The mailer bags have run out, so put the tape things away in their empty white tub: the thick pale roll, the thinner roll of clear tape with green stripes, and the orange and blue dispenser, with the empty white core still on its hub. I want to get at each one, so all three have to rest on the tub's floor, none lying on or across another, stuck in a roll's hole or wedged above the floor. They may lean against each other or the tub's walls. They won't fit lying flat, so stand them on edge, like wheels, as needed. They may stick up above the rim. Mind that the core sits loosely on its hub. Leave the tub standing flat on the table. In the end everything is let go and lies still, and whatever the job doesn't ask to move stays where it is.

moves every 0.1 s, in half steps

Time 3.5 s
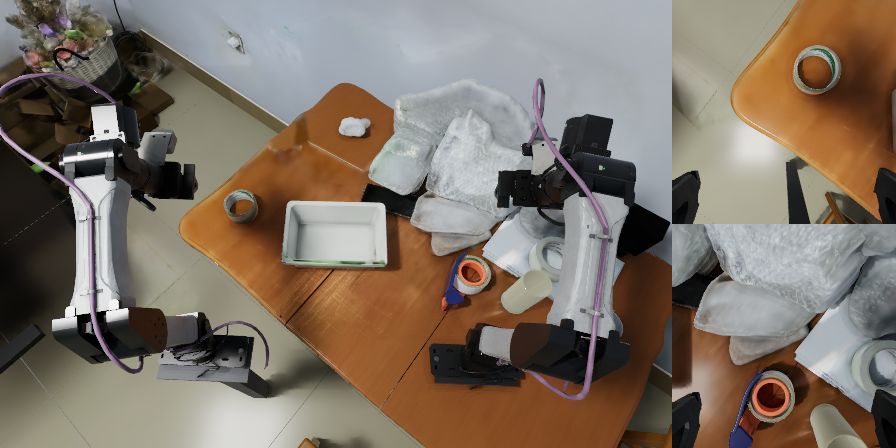C561 R591665355504588547600499493090 L415664364499590544600502498090

R505524495492492494494 L500518516497486497494
R509550487484482486494 L500536531494474491494
R508592475470468481485 L507574550482458486487
R508618467461458479488 L512600563474446480490
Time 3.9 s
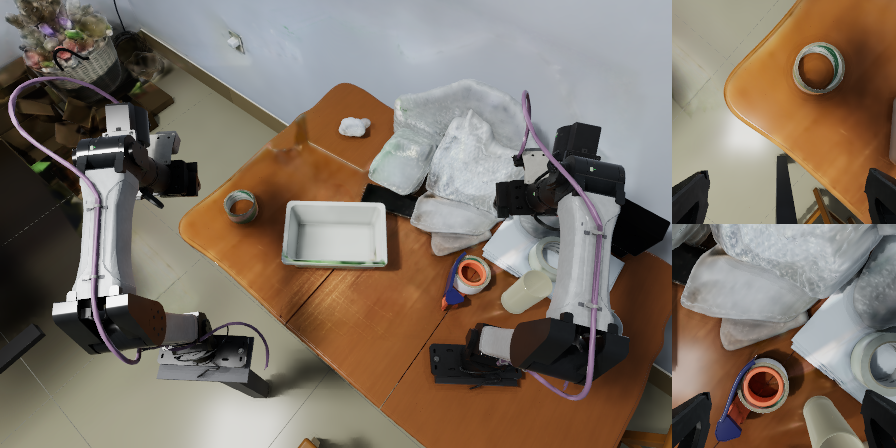C561 R592672353504592540600496499079 L415669366498592540600500506080

R509634463456452481481 L518618570468438481485
R507640463454446483487 L520622569466434482489
R506640467455446487483 L522622567468432488484
R504638468459448492489 L521622563467430492489
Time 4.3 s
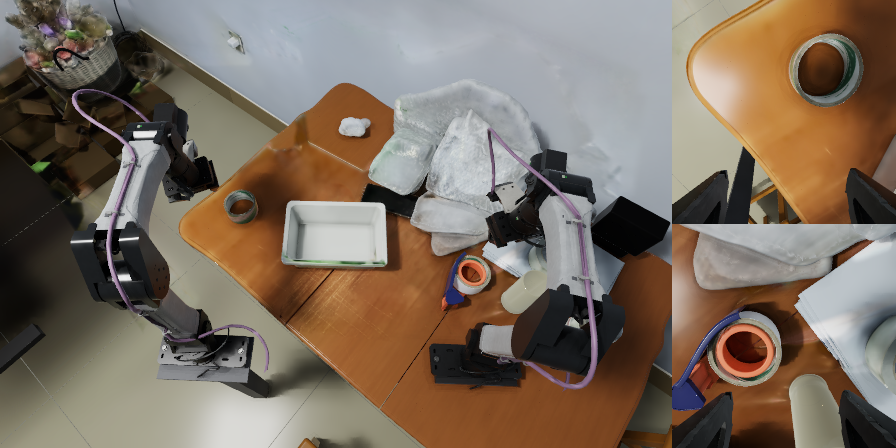C561 R593698345502599513596494526053 L420693378499599515593496537058

R496612470467460498491 L520616559470436497486
R489588468474470503500 L518608559475442500491
R491546480484480502500 L514580544484458502493
R493520487492488502500 L510560524488470501500
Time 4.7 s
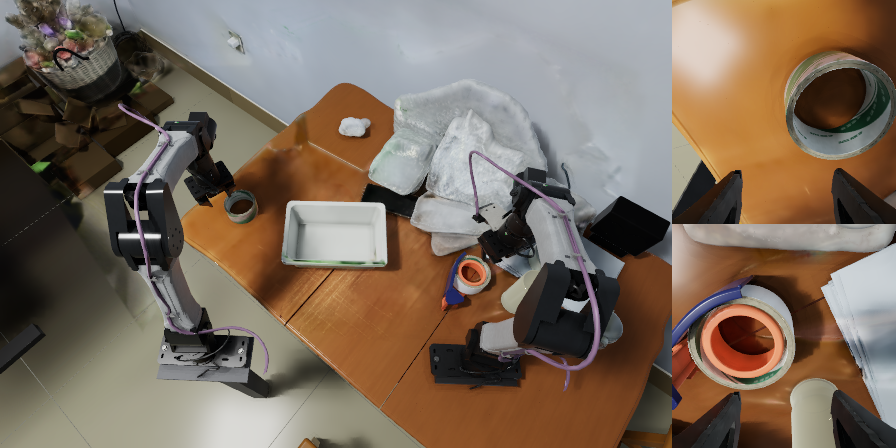C561 R592711341501600501592499538047 L424712385498600498582502558045

R496506493494492502500 L505528511494482502500
R496504491494494502500 L502508506497488503500
R495504489494494500500 L501500504499494502500
R495504487492496500500
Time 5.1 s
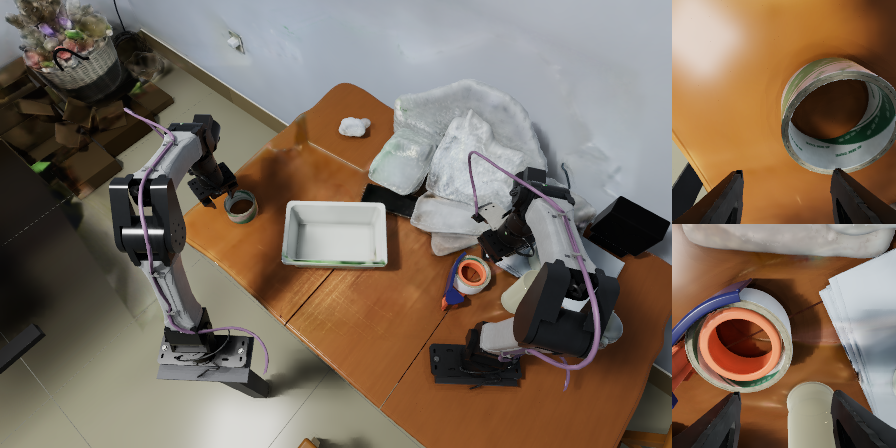C561 R592711342501600502592498540047 L425715386498600497579503562045

R495504487492496502500
R496504486494498502500
R497502488
R498500492
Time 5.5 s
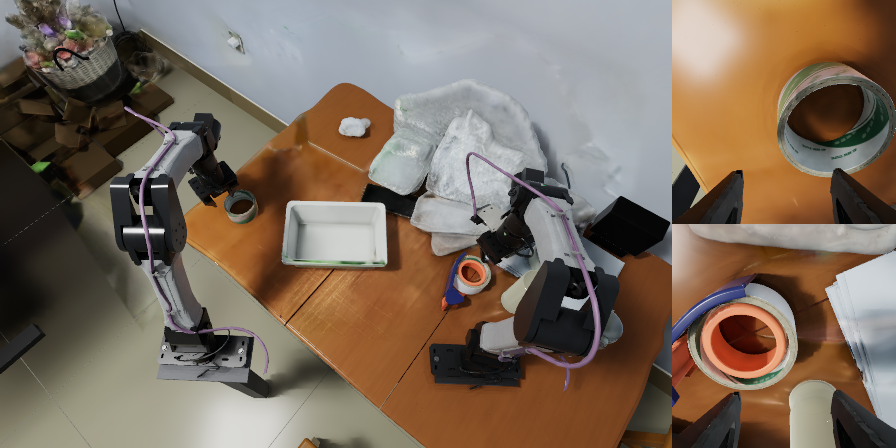C561 R592712341501600500591499541047 L425714387498600498578503562045

R498498494 L497502495
L498500494
L499500496
hold
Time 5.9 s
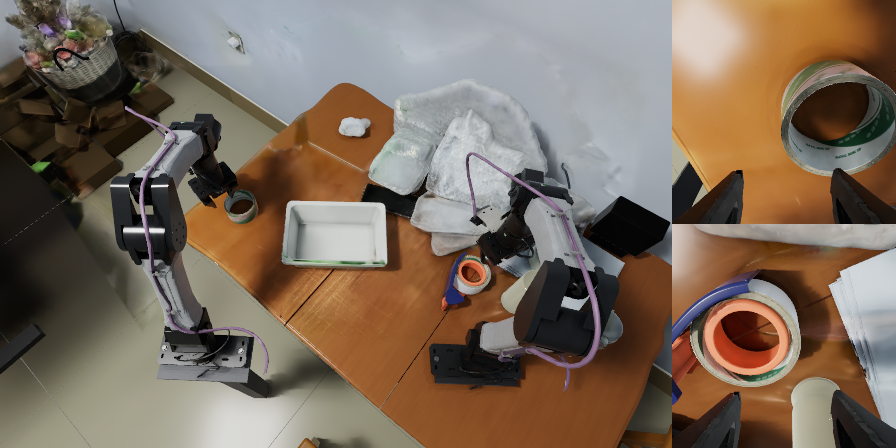C561 R592712340500600499591500541047 L425715386497600496578504563045

hold
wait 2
R504516515506498498500
R508534529512496497500
R509558533514496496500
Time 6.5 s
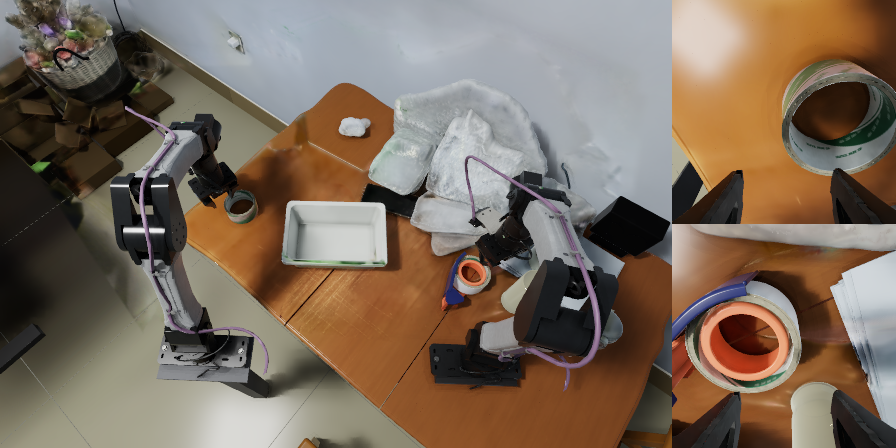C561 R592715340501600500591499542047 L425715386497600496578504563045

R509576535512496497500
R508580529508496498500
R507578525506498498500
R504562514504498499500
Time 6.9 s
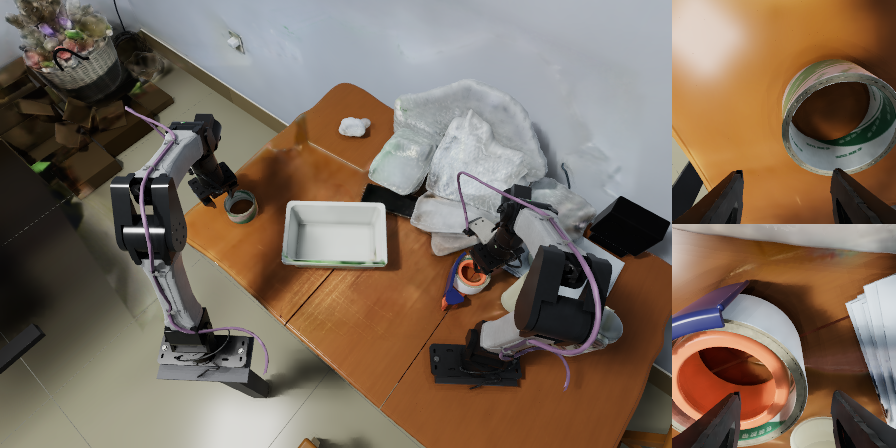C561 R592727340501600499590500543047 L425715386497600496578504563045

R501550504500498500500
R502530506
R503518510
R503510512502500499460
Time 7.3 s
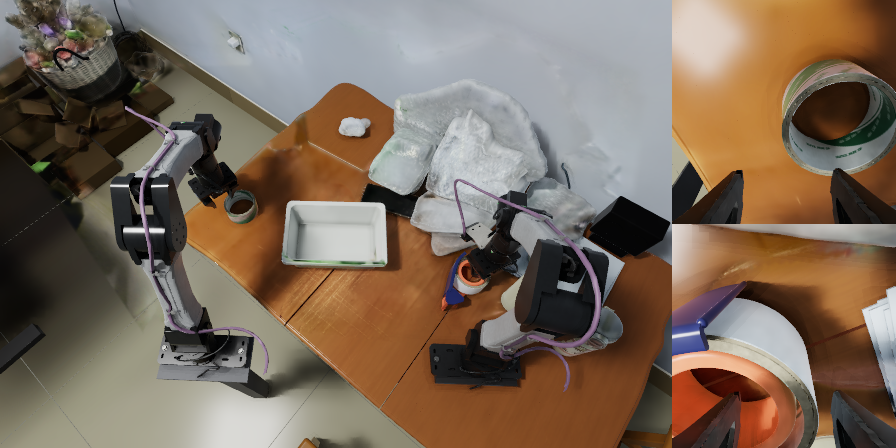C561 R592731339500600499590500543037 L425715386497600496578504563045

R503508510502500499460
R502508508500500500474
R500508506501500502490
R499508504501500502490
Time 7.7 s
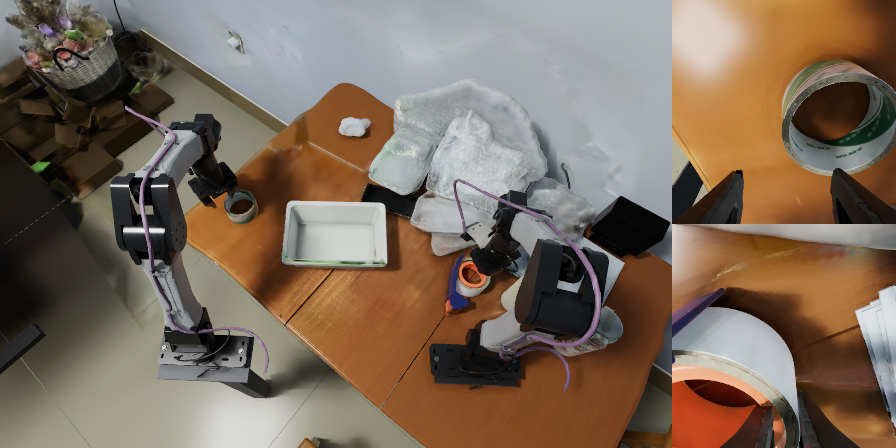C561 R592731340502600499590499544011 L425715386497600496578504563045

R499506504501500502490
R495486489493500504490
R491466473485500506490
R491430473487500505490
R492396479489500505490
R482380494498494501490
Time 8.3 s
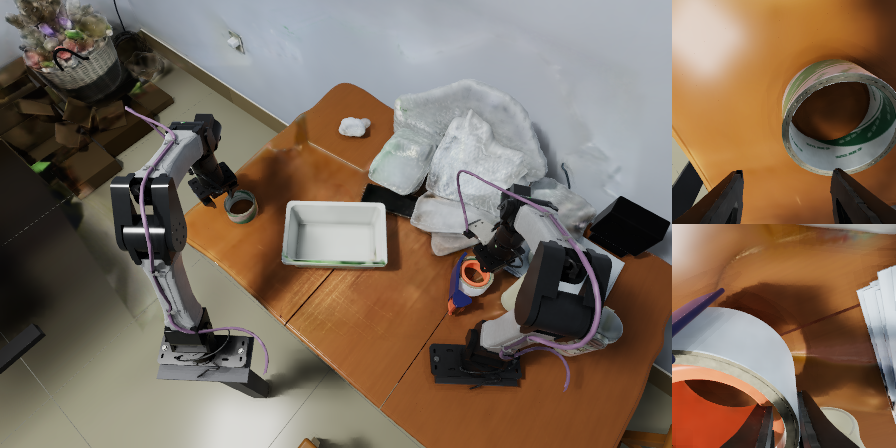C561 R592723339500600494590502544011 L425715386497600496578504563045

R472378503502486499490
R432402510502466499490
R405422515502450499490
R377440520502436499490
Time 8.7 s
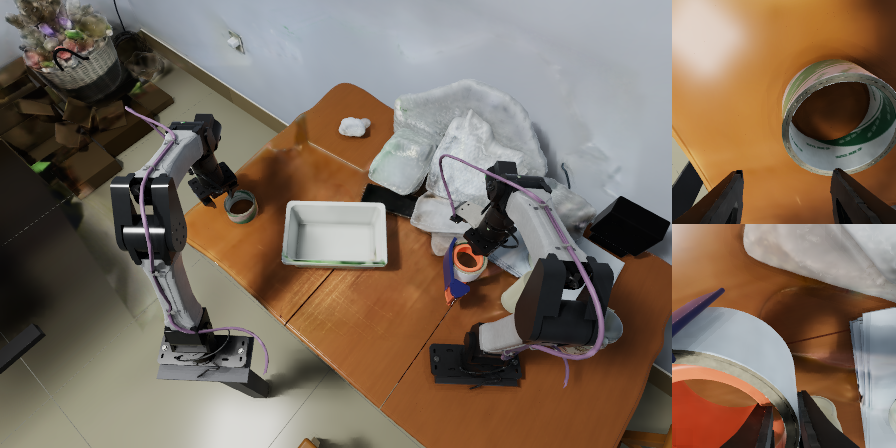C561 R581710344502600498578499562011 L425715386497600496578504563045

R368448524504428499490
R365456531504424499490
R364464534502422499490
R365468535501422498490
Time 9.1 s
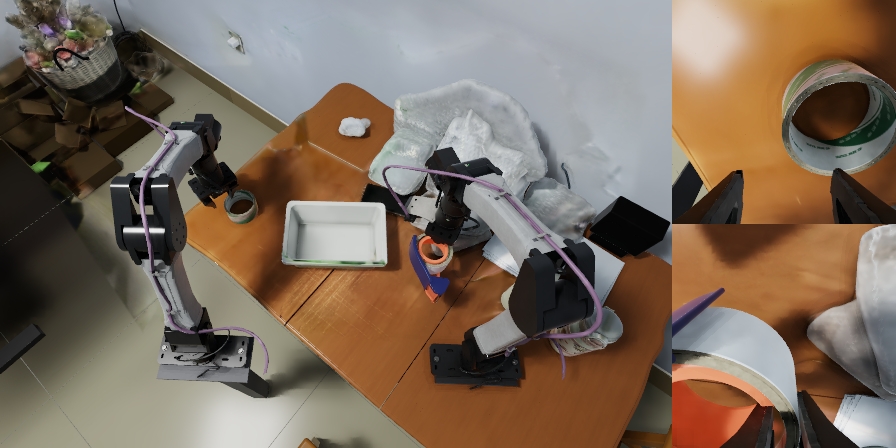C561 R558705350502600501545498589011 L425715386497600496578504563045

R365468535502420499490
R364470534502420499490
R365472531502418499490
R366476527499416498490
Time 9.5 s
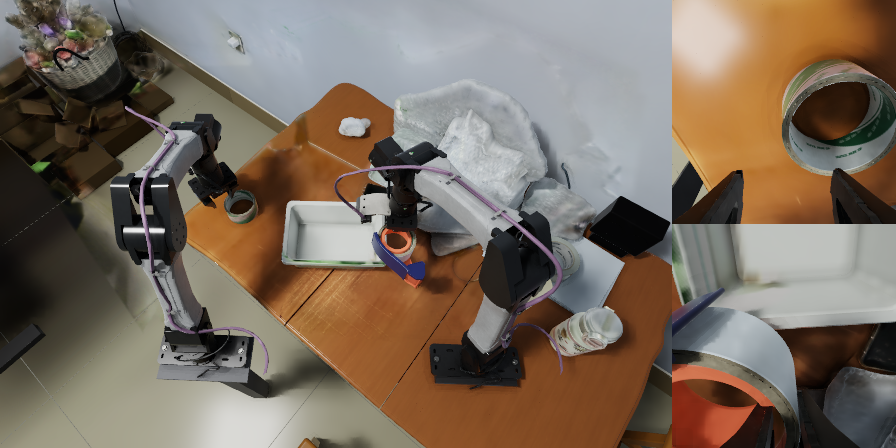C561 R534702357500600504503496600011 L425715386497600496578504563045

R366480525498414499490
R368484524498414499490
R372486523498414499490
R380494523498420501490
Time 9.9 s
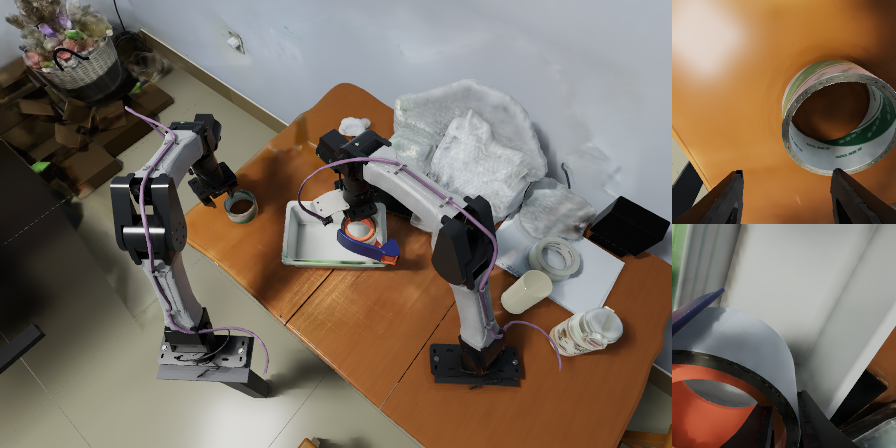C561 R510702365498600506461494592011 L425715386497600496578504563045

R386502524500428500490
R420516517500448500490
R449524509500466500490
R486514495497482497490
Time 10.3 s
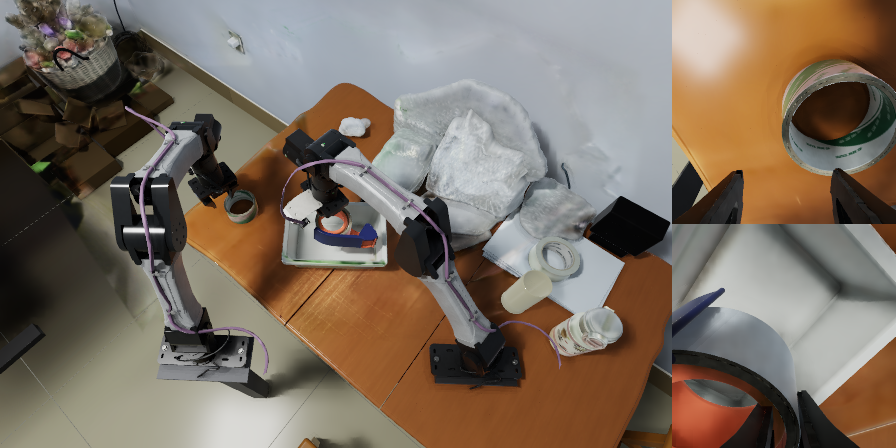C561 R495707370495600507439491579011 L425715386497600496578504563045

R499498496498490501490
R501486496
R501484496
R501484496
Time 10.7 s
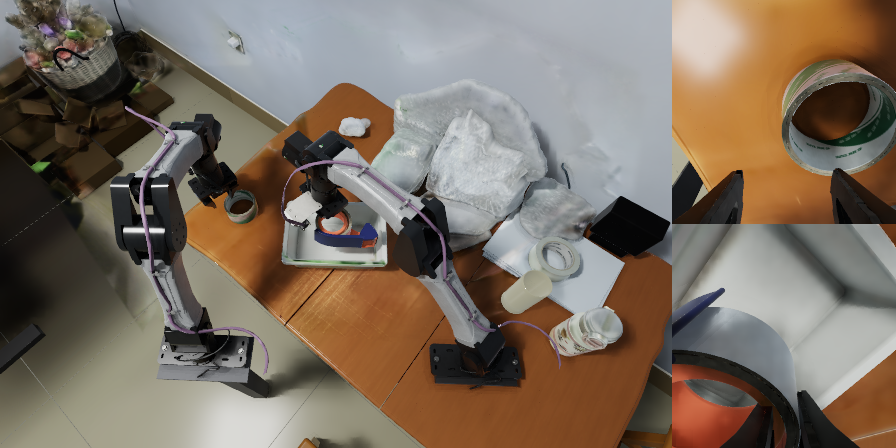C561 R495708370496600507437492577011 L425715386497600496578504563045

R501484496
R501484496
R501486498
R501486498
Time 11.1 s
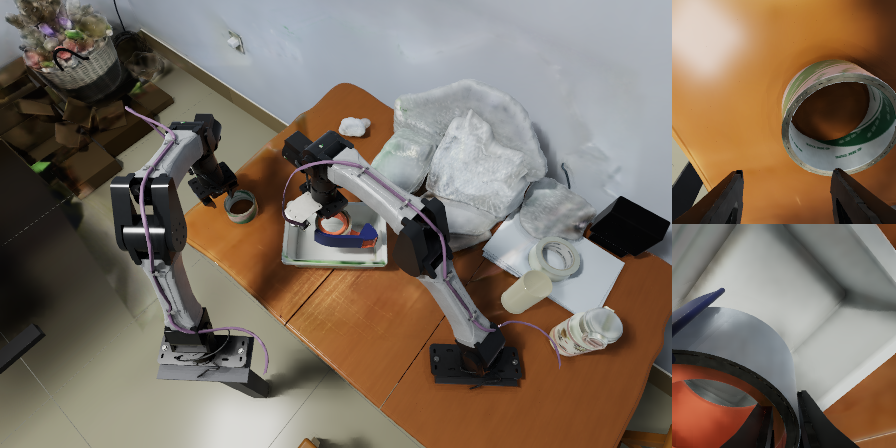C561 R495708370495600506436492576011 L425715386497600496578504563045

R502486499
R502486499
R501486502
R501488502
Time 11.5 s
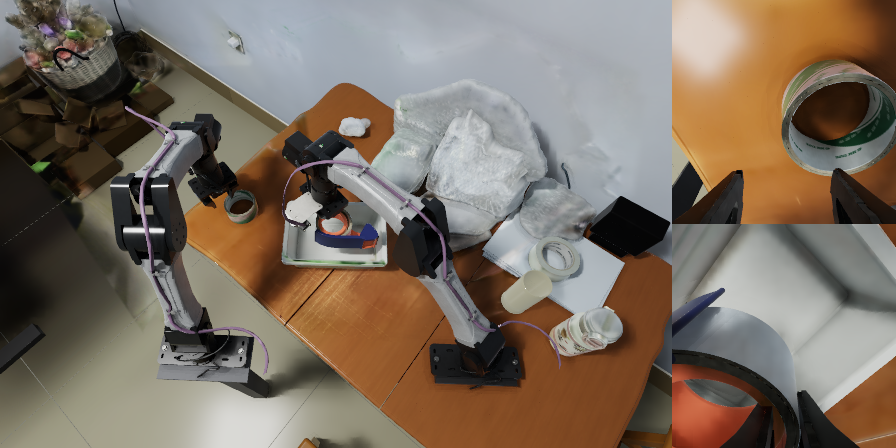C561 R495707370495600505436493576011 L425715386497600496578504563045

R501488502
R500492500
R500494500
hold
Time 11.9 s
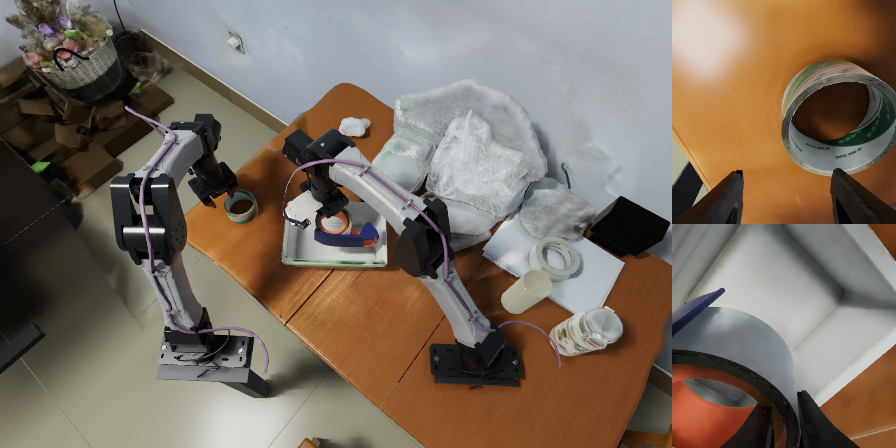C561 R495706370494600506436491576011 L425715386497600496578504563045

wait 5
R497514505500504500490 L500508506502500499500
R494526510502508499490 L499516513504500499500
R494546510499510496490 L499526513
R496562509497514495490 L500534508
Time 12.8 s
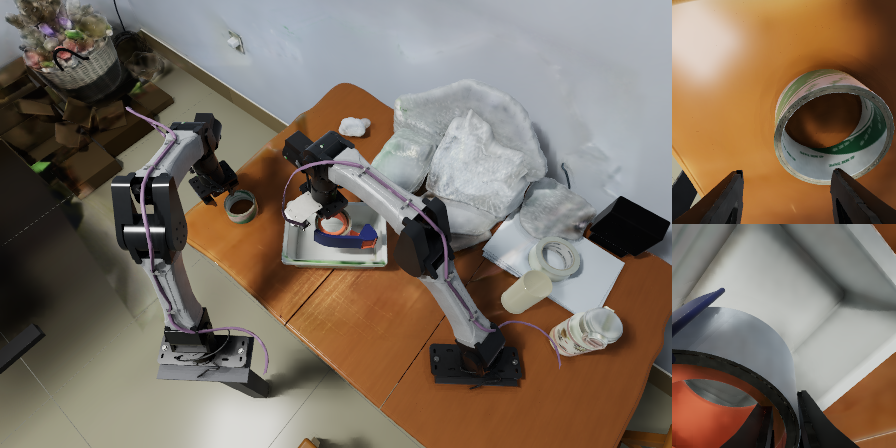C561 R495708370495600506437492577011 L425716388497600499578503563045

R499570511497514495490 L500544500500500500500
R499584511494516493490 L498550494
R498590509497512495490 L500552492
R496592509499510496490 L499550496
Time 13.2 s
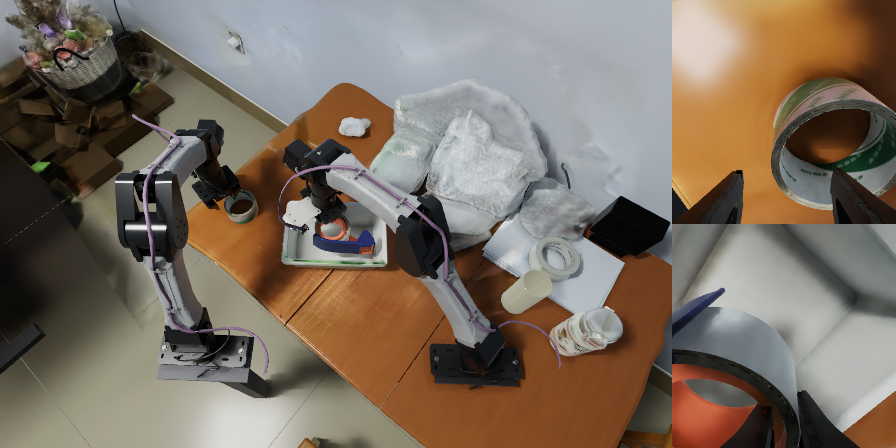C561 R495716370497600504440494580011 L425722388497600499578502563045

R501598504499508496490 L501548496
R501586504501506498490 L500548494
R501574504 L500542492
R501562504502504501490 L499538490
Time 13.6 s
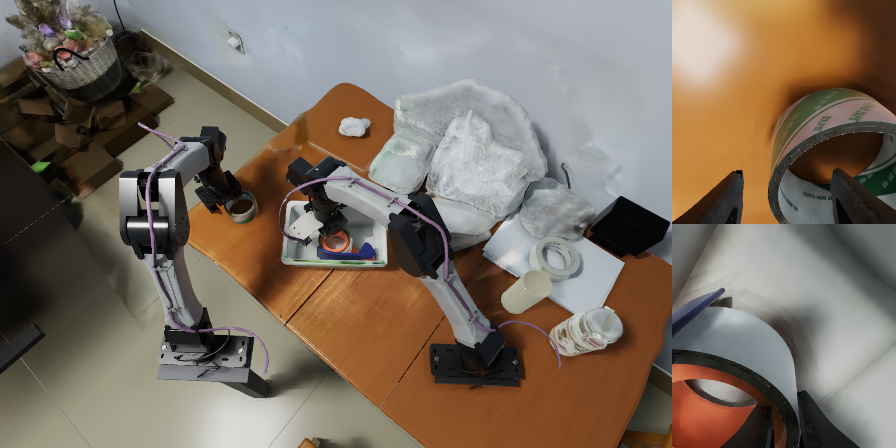C561 R497729368500600501441499581011 L425727388497600500578502563045

R504548501502504499490 L498534486494500500500
R508536498499504496490 L499532480492500500500
R508538498499504496490 L499526480492500500500
R508538498497504495490 L501520479492500500500
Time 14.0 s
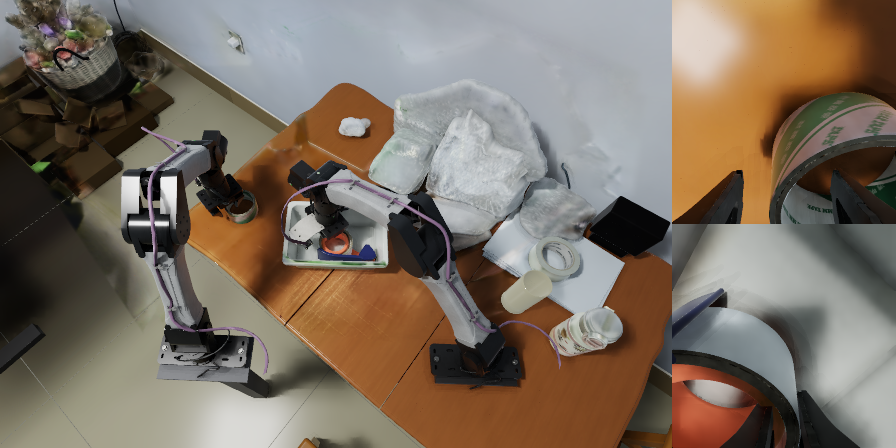C561 R497730368499600502441497581011 L425730388497600498578503563045

R508536498497504495535 L500514484494500500460
R508536498497504495535 L500514485494500500460
R507536496497504495526 L500514485494500500477
R507536496497504495500 L500514484494500500493
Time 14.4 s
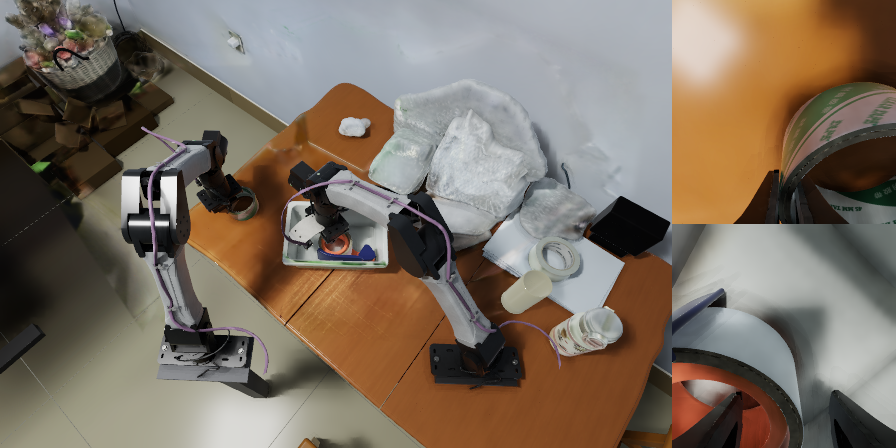C561 R497731367499600502442498581045 L425730388498600498578503563007

R506532498497504495500 L500512484494500500493
R504526501 L500512484494500500493
R504522499 L500512485
R514494490494500491500 L500512485
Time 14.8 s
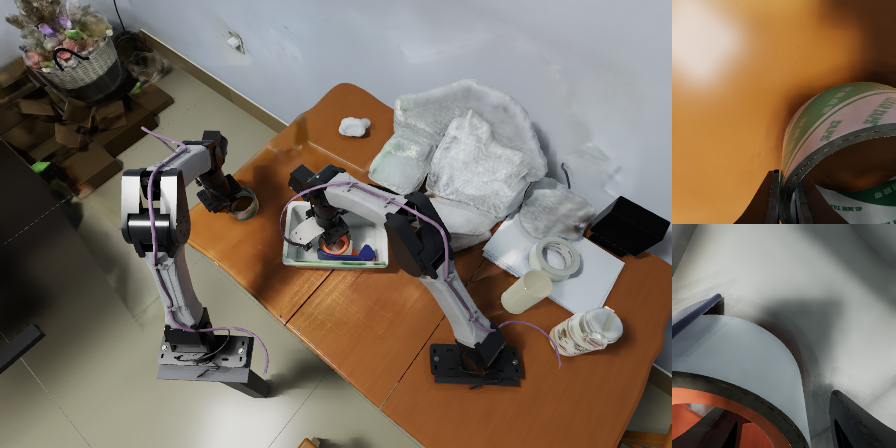C561 R498734367500600501443500582045 L425730388498600498578503563007

R522464482491500490500 L500512485
R518422481492500492500 L500512485
R512394484493502496500 L500512485
R504380491495514503500 L500512485
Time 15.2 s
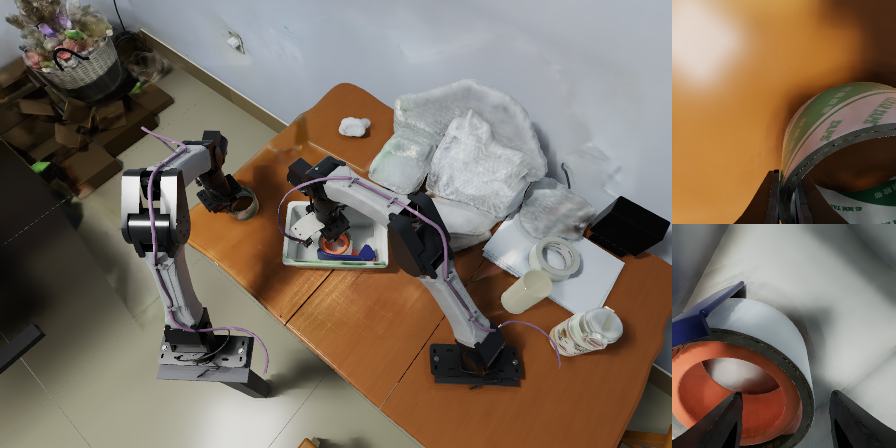C561 R498725367502600499444502582045 L425730388498600498578503563007

R501382489496524509500 L500512485
R506400490495546520500 L500512485
R506410490493562529500 L500512485
R512408489492576533507 L500512485
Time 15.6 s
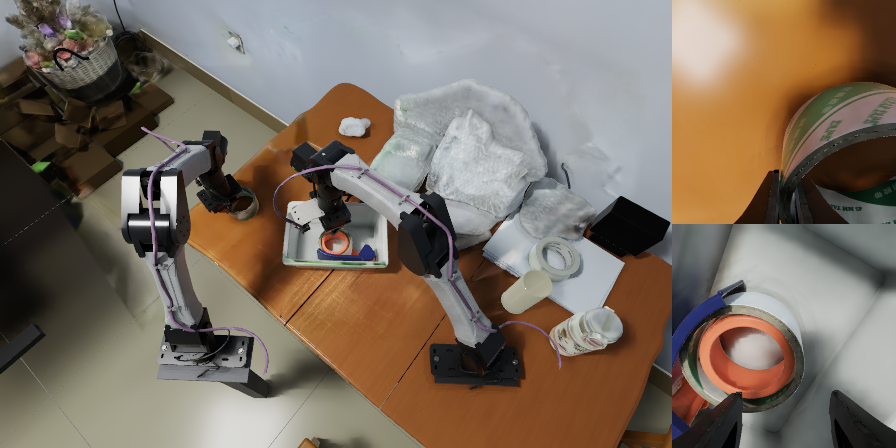C561 R499716366496600497463502593047 L425730388498600498578503563007

R512402489493582537507 L500512485
R511404487489584538507 L502492475489500499493
R509408485487586538500 L504474462485500498493
R509410485483586539506 L515442463486502493493
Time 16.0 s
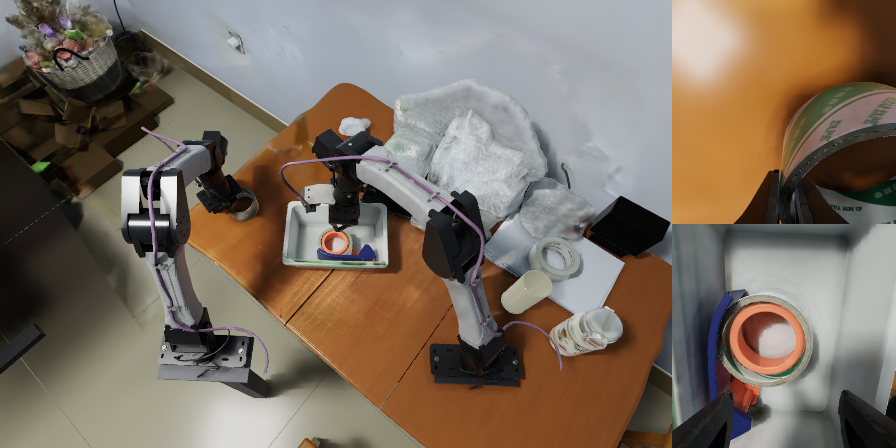C561 R504706364482598496505505600056 L425730386498600495578505562007

R509412485481584538500 L526412464491506490493
R509410485479584539506 L559388480507514480493
R509408485477582539500 L587372492523520469493
R510408483475582540505 L621370489533530458493
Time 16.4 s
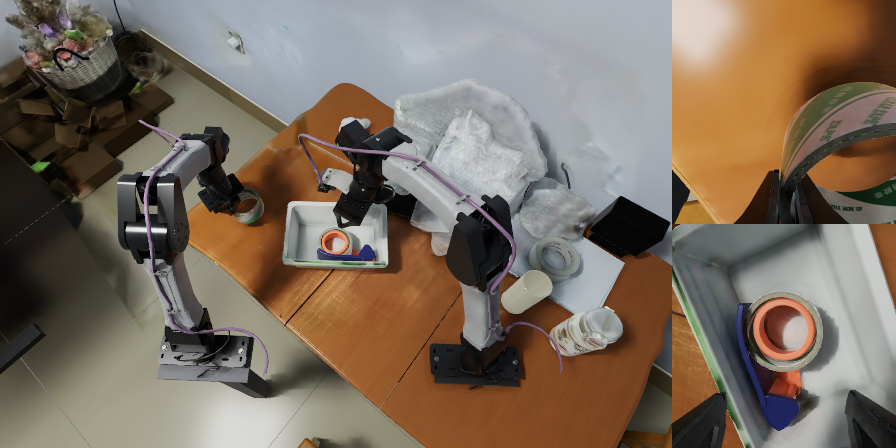C561 R507698362469595495545519587063 L432720382506600494581499558007

R512408482473580540500 L639378484535536454493
R512408482471578541506 L645394468530540451493
R512408484469576541500 L647406461528542449493
R512408484467576542506 L648412459525544446493
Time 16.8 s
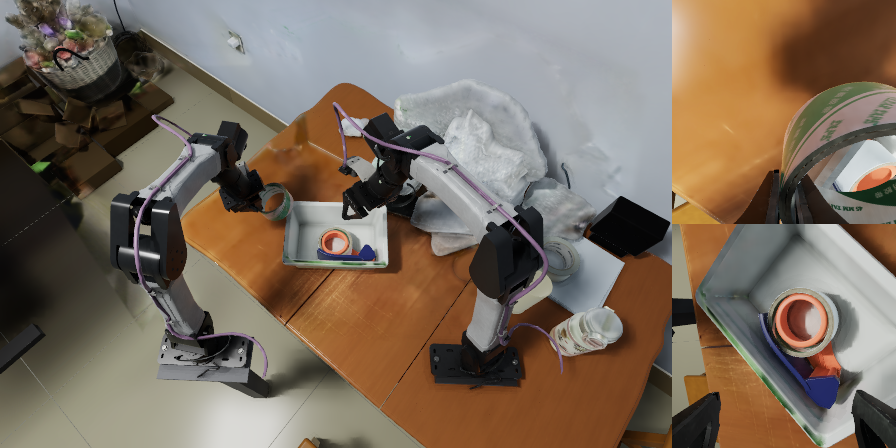C561 R511689360454589497572539558070 L453708375527596500588476540007

R512408482466574542500 L651410460527544443493
R514406482464572543506 L653410462526546441493
R514404484464570543500 L655410459528548441493
R512412489467564542505 L652414458526548441493
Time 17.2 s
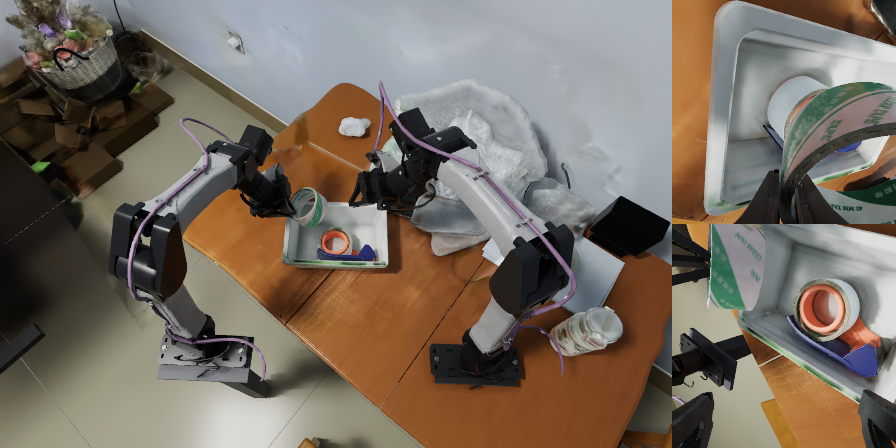C561 R516680359441581501580558517077 L474702368548588497587453518007

R508420490469558539500 L648416457524548442493
R499446490479540530500 L618430463518540452493
R493466489487526520500 L591444470515532463493
R490474492497514513500 L556454485514520474493
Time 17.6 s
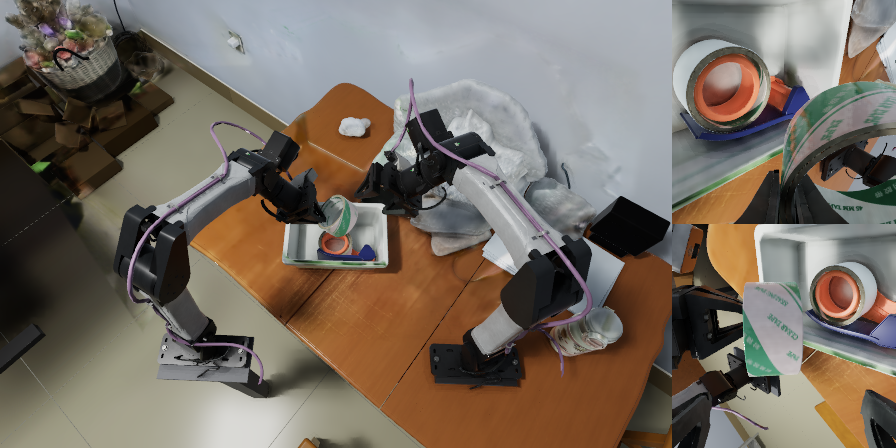C561 R517676358435576503575565490079 L491698361561579489579439500007

R491470496503506512500 L534462497511512480493
R491464498509502512500 L520466505510508485493
R491464498513498511500 L516468506511506487493
R491464496513498511500 L514470507511506487493
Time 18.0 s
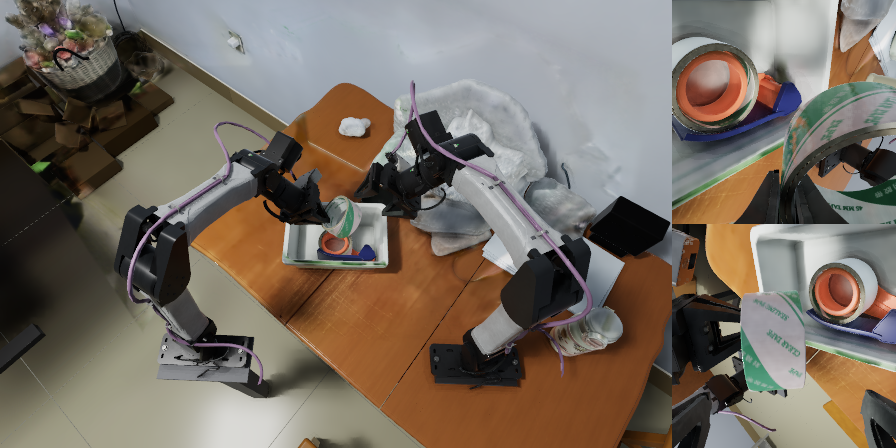C561 R517677358434575503574566486079 L492697360562577489578437498007

R493464496513498509500 L514470507509506487493
R495468495512498507500 L512472507510504489493
R495478497508496506500 L510474506508504492493
R496492499 L508478506507502494493
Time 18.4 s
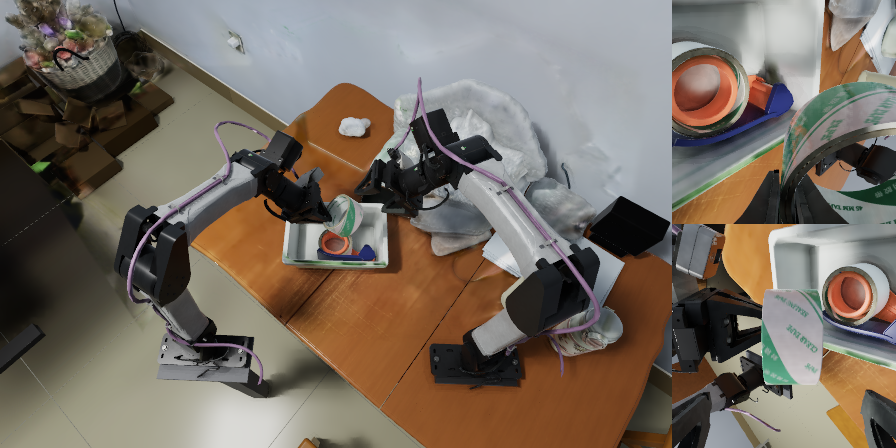C561 R517672358431572507571569489079 L493696361565575489575434495007

R496500501 L505480505505500495493
L503484503
L500490500
L500490500
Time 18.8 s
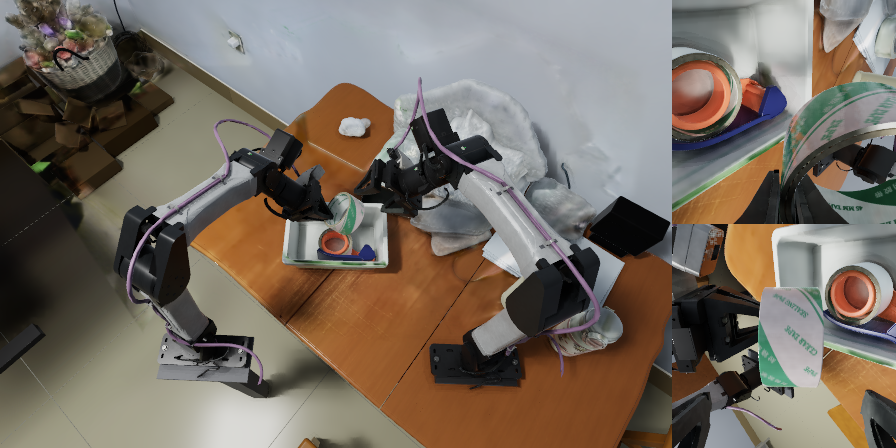C561 R517672357431572507571570490079 L494694361566574490574433494007

L500492500
hold
hold
hold
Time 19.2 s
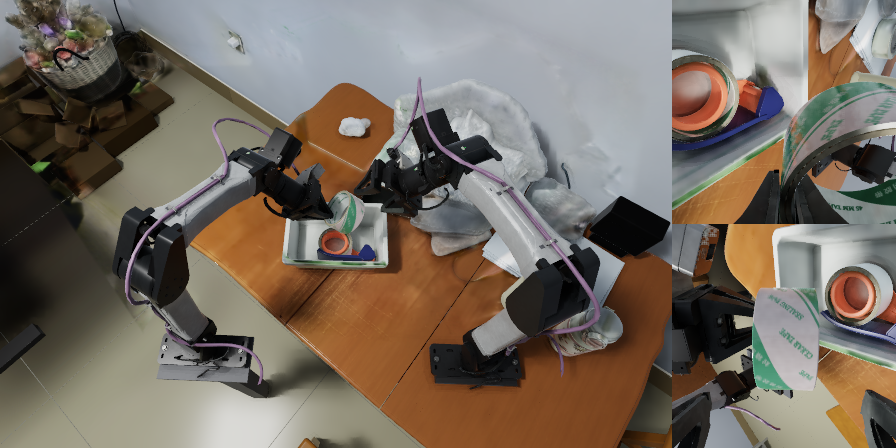C561 R517672357431572507571570491079 L494694361567574490574433494007

hold
R485510514504504499500
R472518526510506499500
R455536526508506500496
R448558524504508499500
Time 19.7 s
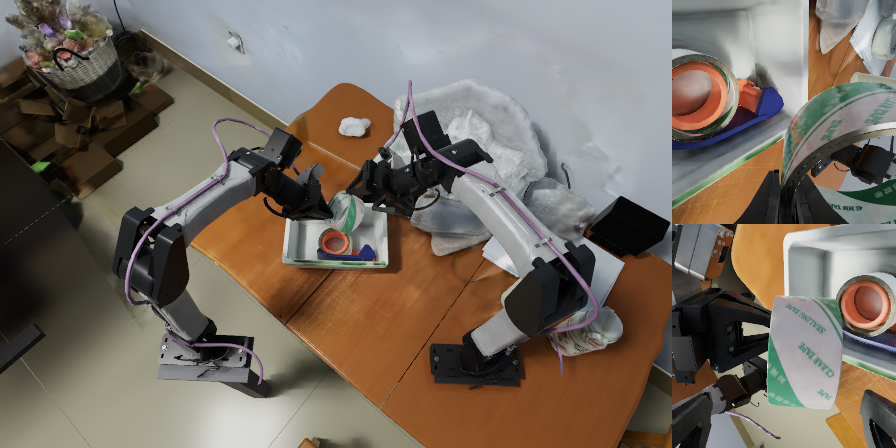C561 R511674359429570508570571495077 L494694361567574490574433494007

R455568510495506497495
R465564499491506496500
R482540503493506496500
R493520506497508497500
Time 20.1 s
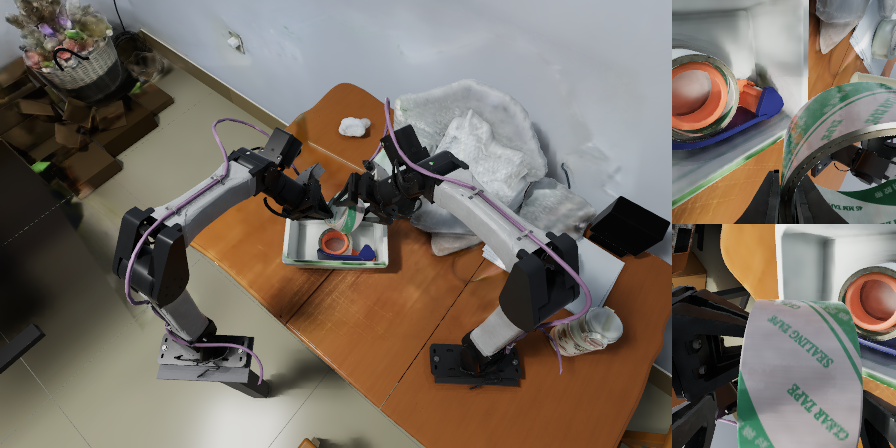C561 R505682358430571504571570493073 L494694361567574490574433494007

R503512510499508496460
R504510507499508496460
R505510505499508496460
R501506504499506498460
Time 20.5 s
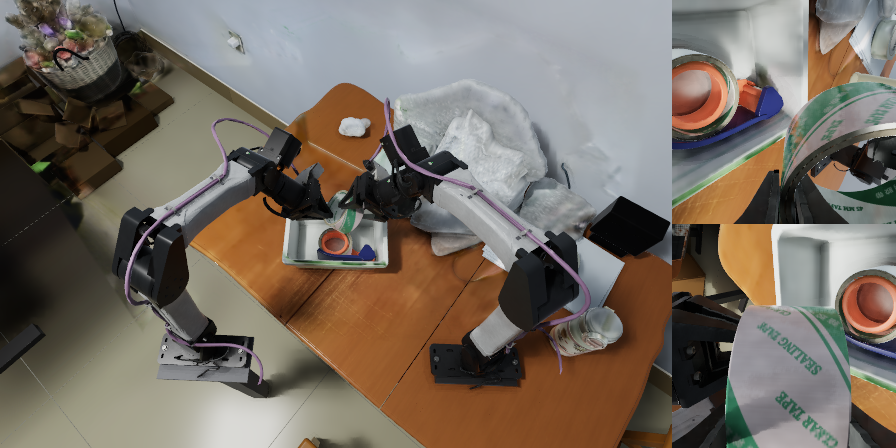C561 R506682358431572505571570492043 L494693361567574490574433494007

R501506504499504498460
R501506504499504498460
R503506503 L500502500500500500529
R503504503 L500502500500500500529
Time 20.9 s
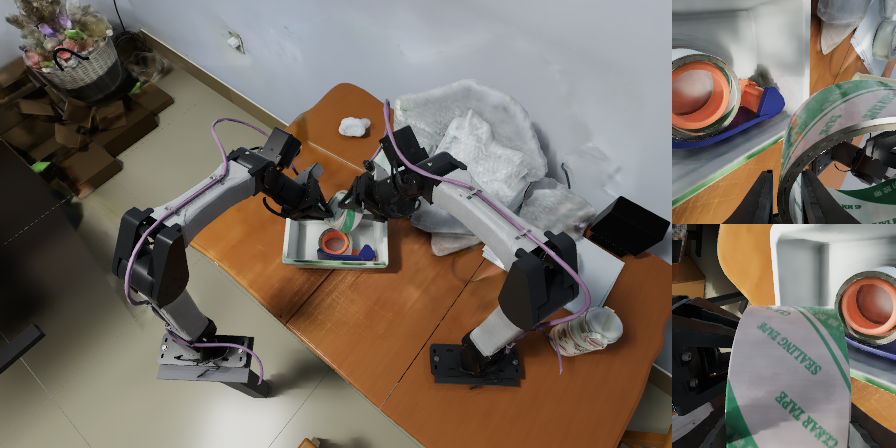C561 R505683358431572506571569491043 L494693361566574491574433495014

L500502500500500500522
hold
R499496498
R499496498
R499496498
R499496498 L483492490496502501500
R499496498 L466480480491504504500
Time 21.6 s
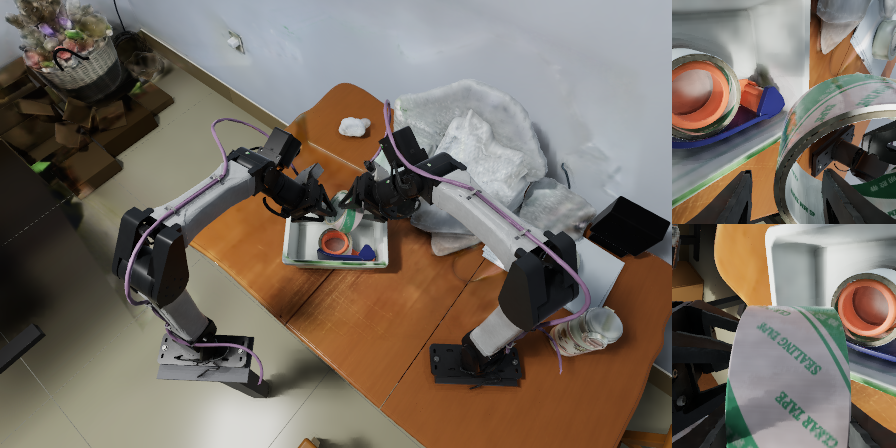C561 R506684359432573507572569490043 L493693361566574490574433495035

R499496498 L436464484494504510500
R499496498 L412448496503502512500
R522514496494502479490 L384454506515500519511
R546532494489506457490 L367468506526500526511
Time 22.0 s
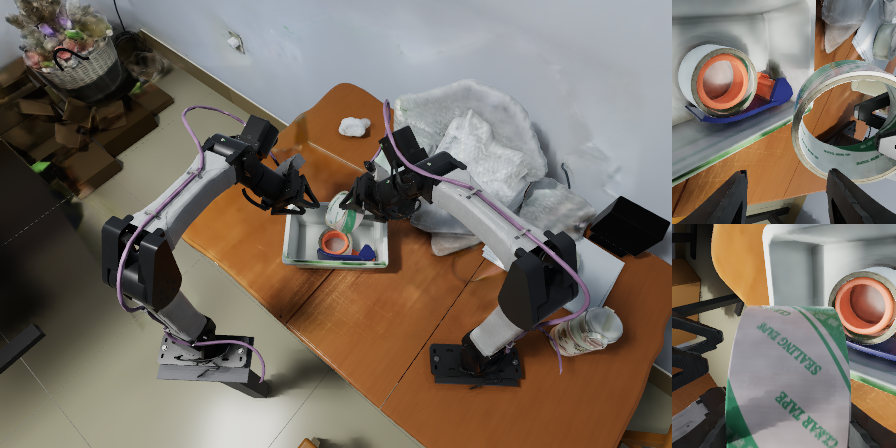C561 R507684359434575506574566489043 L481685363564577494576436494043

R563540504489506433490 L350490502531500539518
R575548509489504418490 L339504501533498547513
R576546515489498410490 L333512500531500554520
R580542514490494407490 L327520496525500557513
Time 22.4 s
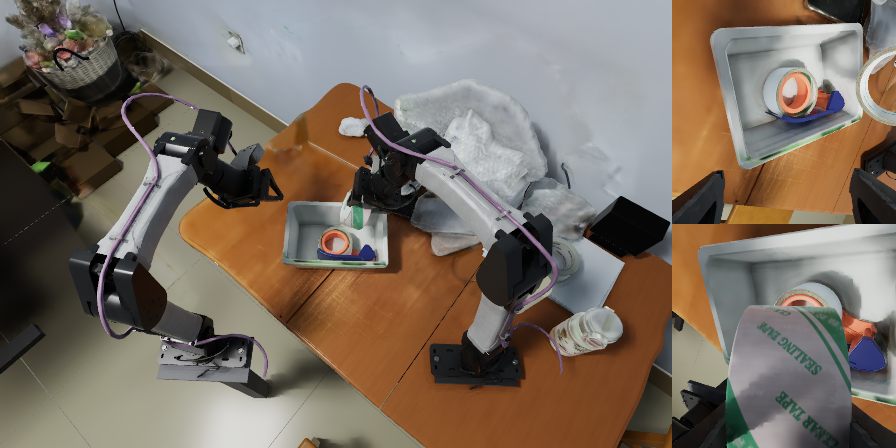C561 R512688364462592504591538487043 L458680365549586514587452487067

R572540516492490413490 L331526495517502558519
R564540516493488419490 L337528493511504557512
R545540513495490441490 L368522495508504546513
R527538509496492460490 L399514500505504534507
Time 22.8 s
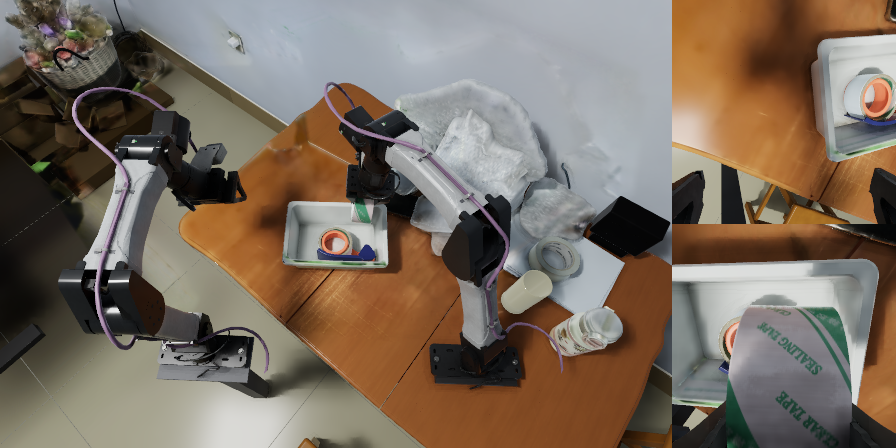C561 R514694369490599502599510493043 L436681367529593524595473487087

R525526500495496474490 L439510497502504522500
R520512497497498482490 L465508495500504515500
R517504495498500486490 L481506492499504511500
R515504496499500488490 L485504491498504507500
